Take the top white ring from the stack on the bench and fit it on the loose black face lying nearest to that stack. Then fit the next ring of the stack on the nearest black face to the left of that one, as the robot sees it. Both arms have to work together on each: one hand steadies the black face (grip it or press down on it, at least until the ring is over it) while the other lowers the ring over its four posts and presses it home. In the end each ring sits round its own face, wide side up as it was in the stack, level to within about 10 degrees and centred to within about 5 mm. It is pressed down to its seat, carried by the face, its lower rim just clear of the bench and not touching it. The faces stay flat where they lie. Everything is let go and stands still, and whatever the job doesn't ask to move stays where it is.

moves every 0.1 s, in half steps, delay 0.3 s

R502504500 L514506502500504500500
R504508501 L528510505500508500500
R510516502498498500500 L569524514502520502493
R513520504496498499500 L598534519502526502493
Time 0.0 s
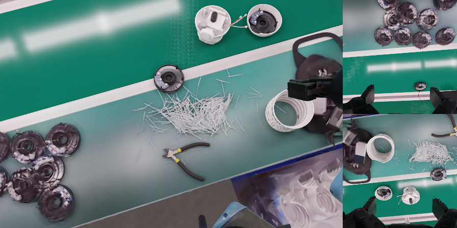C574 R565648312491588546401497485087 L387645285495587549401502485087

R519530505494498501493 L630546524503536505487
R521536506494498501493 L636548525501536504493
R527544507492498501489 L642550526503540505488
R529548509492498501495 L642550526501538504493
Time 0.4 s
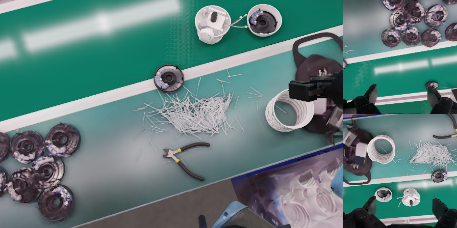C574 R567651312490589544401497484087 L402651288501587550400501500080

R531552507490498500491 L642552526503540505488
R531554507492496501494 L640552526501538504493
R531554507492496499490 L640552526503538505488
R533554508492496501494 L642552526501538504493
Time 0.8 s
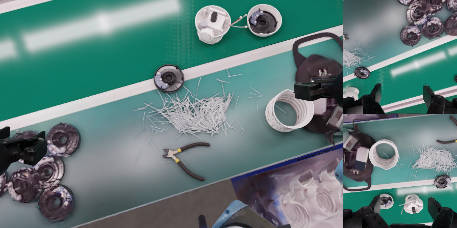C574 R572659314489591540402496483076 L428660292510586550403498524068

R533554508490498500490 L642552526501540504488
R533554508490498500495 L642554526501540504493
R533554508490498498490 L642554524501540504488
R533554508492496501495 L642554524503538505493
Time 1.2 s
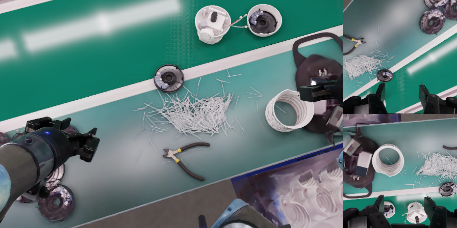C574 R578669315488593534402494481065 L453669297520586547411495546056

R533554508492496501490 L640550524501538504488
R531554507492496501495 L642548526504538503494
R531554507490496500491 L644548527502540502488
R533554508490496500495 L644552525503540505493
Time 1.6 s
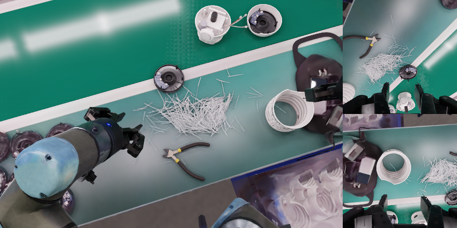C574 R583677316488595529402494480055 L475678301527586543423492564043

R533554508490498500491 L642550524501540504487
R533554508492498501494 L642550524501538504493
R531554507492498501490 L642550526502538502488
R531554507492496501494 L642552524503538505494
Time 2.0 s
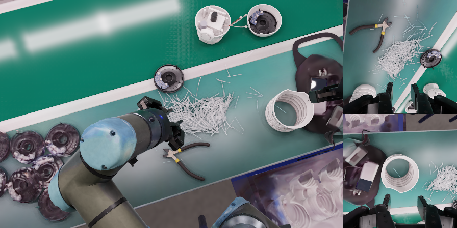C574 R589688318487597523403492478046 L503688306536587535444489582031

R531552507490496500490 L642552524503540505488
R531552507490496500495 L642550524501540504493
R529546507492498499492 L642550524501540504487
R527540507494498499500 L642552524501538504493
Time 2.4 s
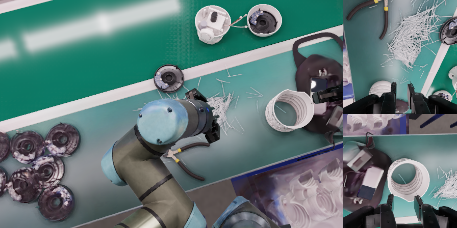C574 R594696319486597518403491477035 L525696310540587528463488592020

R522534504494498499495 L634550523503536505489
R518530503 L626548522502534502494
R513520504496498499500 L591534514502526502493
R510514504 L563524509500518502500
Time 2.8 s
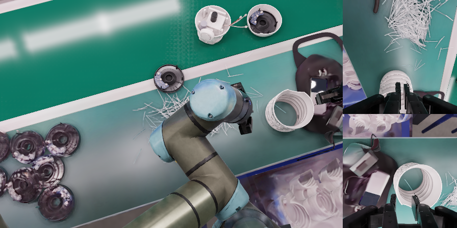C574 R599705320486598512404489475027 L554707315544588518489486598006

R506508501 L526510502500508502500
L512504502
L500500498
hold
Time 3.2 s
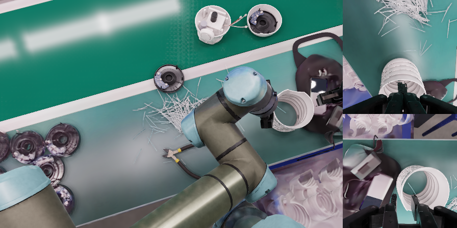C574 R601708320486598510404489475025 L566711317545588513501485599000

hold
R500512502 L497516504
R499524506 L490530509
R497542508498500502500 L490546512
R494550509 L491550515498500498500
R493548507 L504550511
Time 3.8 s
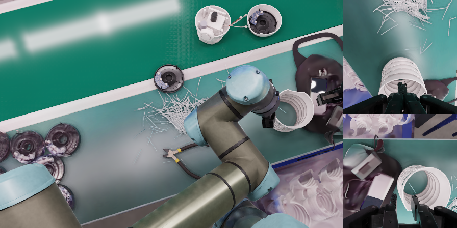C574 R601709321486598510404489475025 L566713318545589512502485599000

R493542505 L509548510
R493534503 L513542506
R493532503 L513538506
R496520501 L510522504
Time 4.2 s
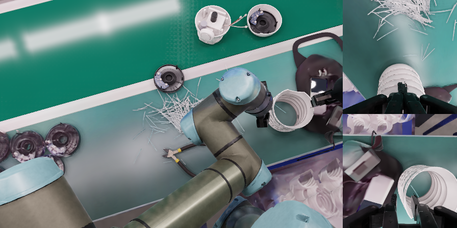C574 R600718322486598510404488475025 L566722320546588511502486599000

R498508502 L504510501
R498500500498500500475
R498500500498500500475
R498500500500500500476
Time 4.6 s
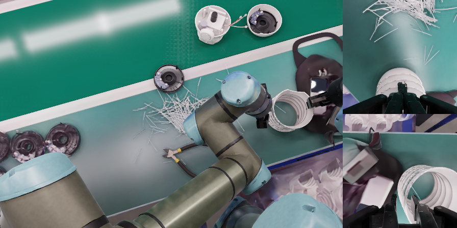C574 R600722323485598510404488475025 L567727321546588511502486599000

R500498500500500500492
R500498500500500500495
R500498500500500500495
R500500500500500500495
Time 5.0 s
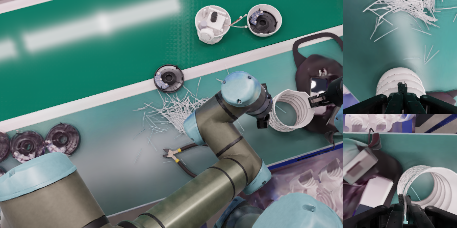C574 R600722323486599509404488475005 L568727320546588511502486599000

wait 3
L502500500
L504500501
L506500501
L506500501
L504504501
L504504501
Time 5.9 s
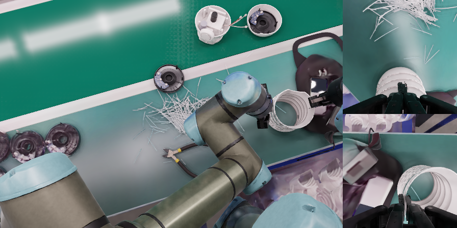C574 R600722322486599509404488475004 L568726320546588512502486599000

L504504501
L506502501
L504502499
L506502499
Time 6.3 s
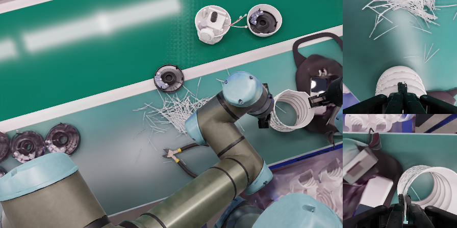C574 R600722322486599509404488475004 L569726321546588512502486599000

L500500500
hold
R502500500 L498500500
hold
R502498500
R500494500 L502500500
R500486498
R500476498
R501468496
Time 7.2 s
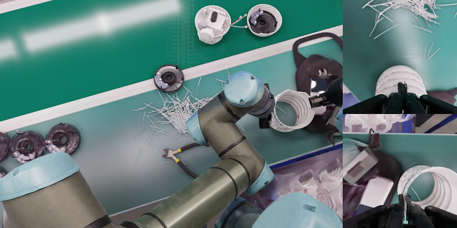C574 R600722322485599509404488475004 L569726320546588512502486599000

R500464498
R501466496 L486474498
R500468498 L473448493
R502478498 L455414488
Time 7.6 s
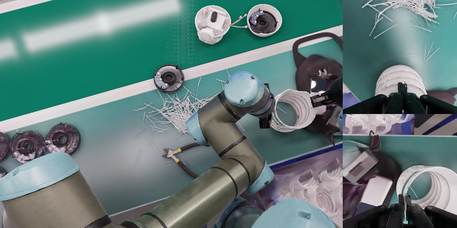C574 R599718322485599509404488475004 L569726320546588512502486599000

R502484500 L449404487
R502492500 L463434492
R502494500 L482472497
hold
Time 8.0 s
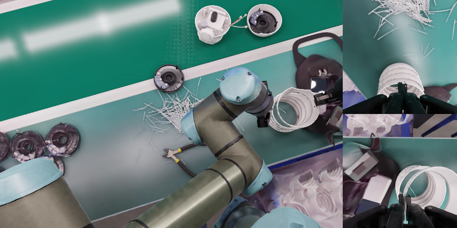C574 R599713321485599509404488475004 L563714319546588512502486599000

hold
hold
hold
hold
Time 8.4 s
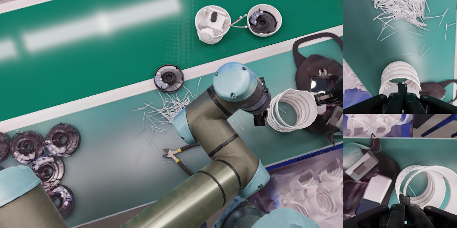C574 R599713321485599509404488475001 L561710318546588512502486599000

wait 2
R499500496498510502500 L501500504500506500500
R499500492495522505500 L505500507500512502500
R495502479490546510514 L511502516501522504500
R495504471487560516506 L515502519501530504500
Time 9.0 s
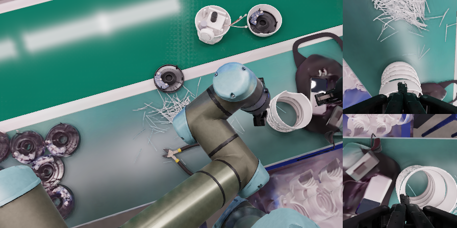C574 R600713321486599509404488476000 L561711318546588511503486599000

R492504464485574518511 L520506528503540507500
R492506462484576520500 L521506530501548506500
R492506462484578520510 L525506535503552509500
R492506462484578522505 L523506534501552508500
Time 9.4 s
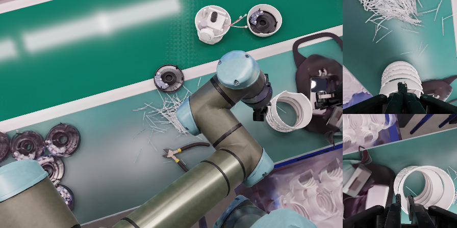C574 R599713318481598508402481504010 L563711321545589505517486597000

R492506464484576520510 L519506530501544506500
R492506464484574520505 L518506527501538506500
R493506472487556514507 L513504518501528504500
R495504479492542511500 L510502514501522504500
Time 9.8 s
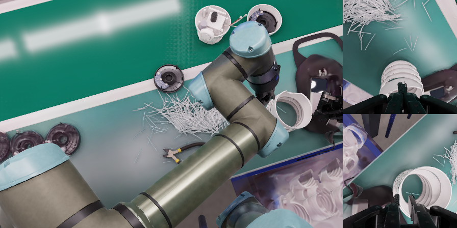C574 R598713310473596510422472556017 L567713328539591491550487585000

R496502489495518505500 L503500507500510502500
R497502493497508504500 L501498504
R496502499
hold
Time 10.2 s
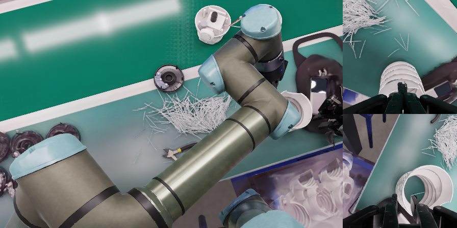C574 R598714306469594513444471577024 L569714330536592486563488577000

hold
R492516501 L504516501
R487530502 L504534503500502498500
R481544503502502500500 L508548503
R483544503 L508548501
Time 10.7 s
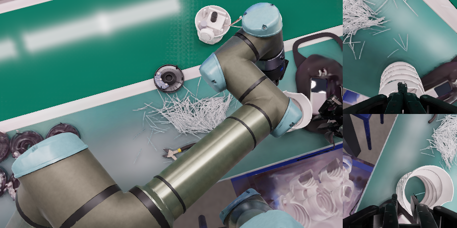C574 R597714306469594513444471577024 L569714330535592486562488577000

R483542503 L510544500
R485538504 L511542498
R489524502 L507526495
R496510501 L503512496
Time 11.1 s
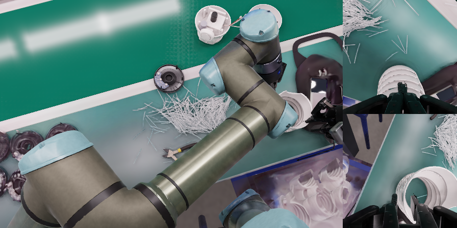C574 R595721307469594514444470578024 L570721331536592486563487577000

R500500500500500500476
R498500500500500500476
R500500500500500500477
R500500500500500500493
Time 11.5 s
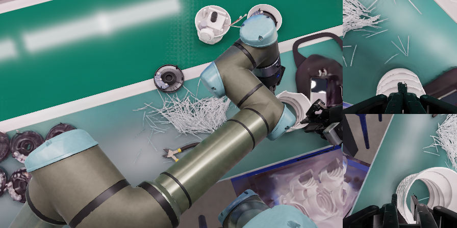C574 R593724307469594514444470578023 L571725331536592486563487577000

R500500500500500500495
R500500500500500500495
R500500500500500500495
hold
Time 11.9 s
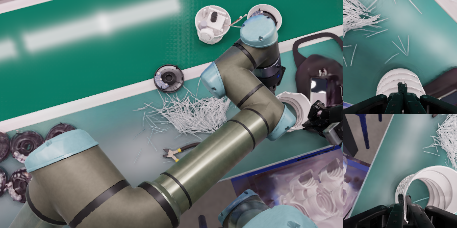C574 R593724307469594514444470578005 L571725331536592486563487577000

L502500498
hold
L505502497
L504502499
L505502497
L502502498
L505502497
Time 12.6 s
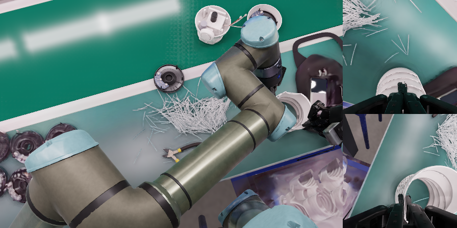C574 R593724307469594514444470578005 L572725330536592486563487577000

L505502497
L505502497
L504502499
L505502497
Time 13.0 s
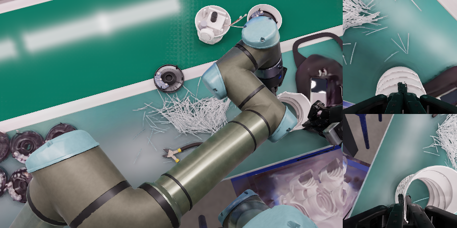C574 R593724307469594514444470578005 L572725330536592486563487577000

L500500500
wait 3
R500496500 L500500500
R500494500 L502500498
R498484498
R498476498
R499466496
R501462496
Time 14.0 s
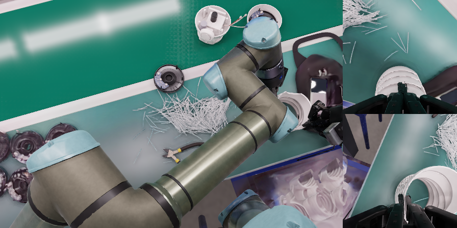C574 R593724307469594513444471578005 L573725330536592486563487577000

R501456494 L485466506
R501454496 L472432511
R499460496 L456390519
R501468496 L452376522
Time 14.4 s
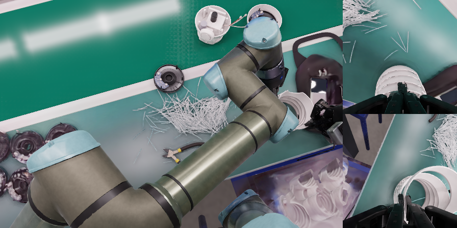C574 R593717306469594513444470578005 L573724330536592486563487577000

R501484496 L467414515
R502492498 L485460507
hold
hold
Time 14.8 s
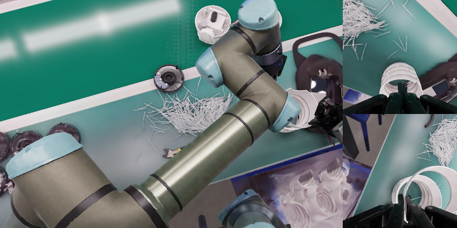C574 R593711305469594514444470578005 L565705333536592486563487577000

hold
R480498509501500496495 L481498507500496500500
R462498518499498492495 L463494512500494502500
R421496535500496486495 L427490522498488502500
R397496545499494482495 L408486529497484504500
R373496555500494478495 L386490535495480503500
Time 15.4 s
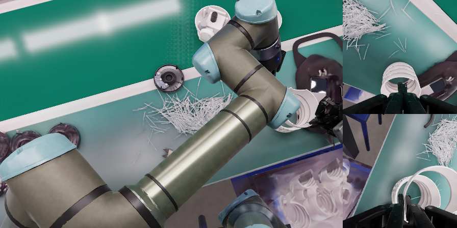C574 R591711306470594514444471578005 L563705333536592486562487577000

R370500559500494476495 L386492535495480503500
R368512559499492482495 L382504537495480503500
R370520561500492488495 L382510537495480503500
R372532561499490496495 L382524537495478503500
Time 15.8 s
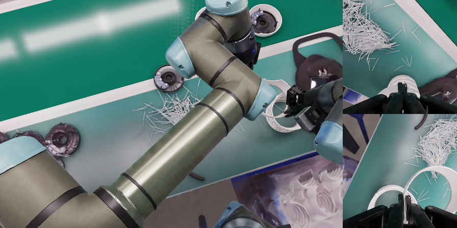C574 R570710316483598513438479575005 L544703339536593488553491584000

R374538562500492498495 L382532537495478503500
R376544560500490500495 L385542533495478503500
R376546560500492500495 L386546535495480503500
R374546560500490500495 L386552535495480503500
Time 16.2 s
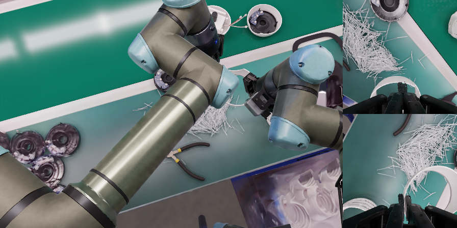C574 R550714325487599512433483572005 L526706345535593490543494590000

R374546560500490500495 L386554535495480503500
R379544556500490500495 L389556534495480503500
R383544557500492500495 L391556532495480503500
R409534543500494500495 L417546524497484504500
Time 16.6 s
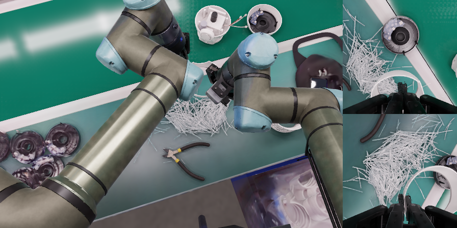C574 R525723337487599511428483568005 L503715352535593492530497595000

R431528533 L438536518497488504500
R469514515 L470520509500494502500
R485506507 L485512504
L498504500
